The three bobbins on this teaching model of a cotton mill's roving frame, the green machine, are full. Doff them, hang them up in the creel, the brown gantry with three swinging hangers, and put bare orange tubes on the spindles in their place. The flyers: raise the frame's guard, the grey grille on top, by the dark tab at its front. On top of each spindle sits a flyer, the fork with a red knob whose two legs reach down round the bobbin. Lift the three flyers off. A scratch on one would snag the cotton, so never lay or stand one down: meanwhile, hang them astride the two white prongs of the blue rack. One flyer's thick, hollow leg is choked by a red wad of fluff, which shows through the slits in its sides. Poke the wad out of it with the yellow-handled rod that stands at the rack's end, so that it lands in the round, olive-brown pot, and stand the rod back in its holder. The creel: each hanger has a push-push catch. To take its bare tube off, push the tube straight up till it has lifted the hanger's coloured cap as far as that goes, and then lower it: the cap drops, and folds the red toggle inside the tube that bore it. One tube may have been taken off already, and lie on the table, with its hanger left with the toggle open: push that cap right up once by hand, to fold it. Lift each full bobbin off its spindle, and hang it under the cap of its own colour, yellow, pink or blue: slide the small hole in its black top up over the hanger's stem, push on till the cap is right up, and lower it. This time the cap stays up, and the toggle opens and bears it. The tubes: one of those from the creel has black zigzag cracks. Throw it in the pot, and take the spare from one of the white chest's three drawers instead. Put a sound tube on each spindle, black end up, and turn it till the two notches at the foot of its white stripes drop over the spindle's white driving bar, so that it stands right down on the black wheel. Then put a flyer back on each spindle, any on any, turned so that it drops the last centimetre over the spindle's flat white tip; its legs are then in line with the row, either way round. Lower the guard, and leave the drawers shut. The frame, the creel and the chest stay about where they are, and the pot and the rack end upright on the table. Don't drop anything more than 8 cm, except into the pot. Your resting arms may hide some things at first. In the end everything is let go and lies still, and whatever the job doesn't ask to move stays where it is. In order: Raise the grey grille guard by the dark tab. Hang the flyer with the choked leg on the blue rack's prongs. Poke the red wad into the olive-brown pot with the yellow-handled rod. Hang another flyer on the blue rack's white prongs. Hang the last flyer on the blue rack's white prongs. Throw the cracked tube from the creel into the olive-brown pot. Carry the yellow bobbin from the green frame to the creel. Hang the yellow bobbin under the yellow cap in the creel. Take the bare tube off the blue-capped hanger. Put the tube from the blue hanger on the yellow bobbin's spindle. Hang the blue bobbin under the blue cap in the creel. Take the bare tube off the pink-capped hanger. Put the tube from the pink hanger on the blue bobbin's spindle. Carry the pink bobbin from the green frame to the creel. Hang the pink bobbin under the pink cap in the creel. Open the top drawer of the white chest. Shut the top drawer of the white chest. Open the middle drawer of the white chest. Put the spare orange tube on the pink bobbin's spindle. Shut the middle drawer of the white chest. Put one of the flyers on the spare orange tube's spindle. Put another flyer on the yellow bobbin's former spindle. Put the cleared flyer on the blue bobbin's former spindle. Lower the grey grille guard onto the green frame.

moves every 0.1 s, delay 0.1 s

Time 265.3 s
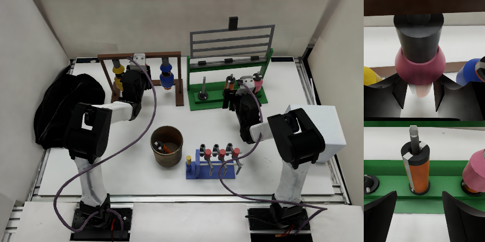C559 R550716414486516598599500514068 L457705433505517598600499495038

L501490502504500499490
L500490502504500499490
L500490502504500499490
L500491502503500499490
L501492501
L501492501
L501492501
L500492501
L500492502
L500493501
L501499501
L501505501
L501515501
L500525500503500500490
L500534500
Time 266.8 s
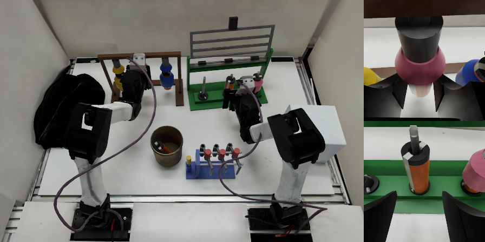C559 R550716414486516598599500514068 L457704433506514599600498494038

L500542501
L500545499
L499551497495500502490
L499556494492500502490
L499560493490500503490
